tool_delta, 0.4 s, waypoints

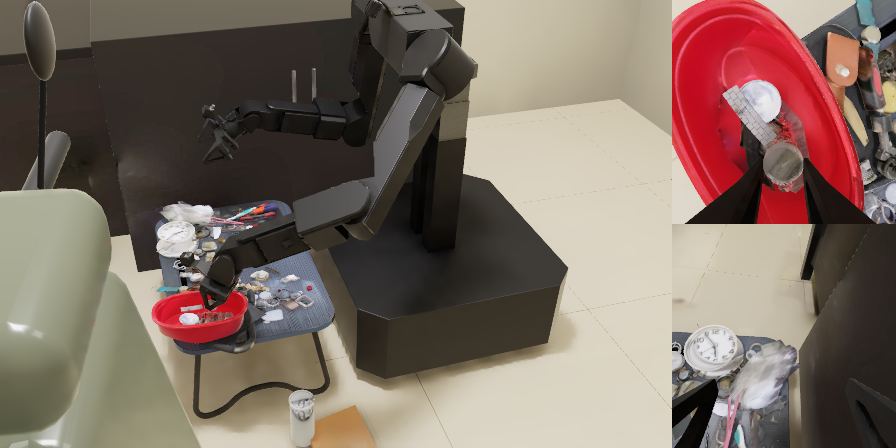R -371 1002 1835, -80 58 -15, -28 -14 95, 99. L -293 1138 1340, -36 92 12, 29 -1 96, 31. Base. Camera 1227, 0 56 83, 100 0 0

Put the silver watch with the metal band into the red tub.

R499500501500500500500 L493495522501499499514
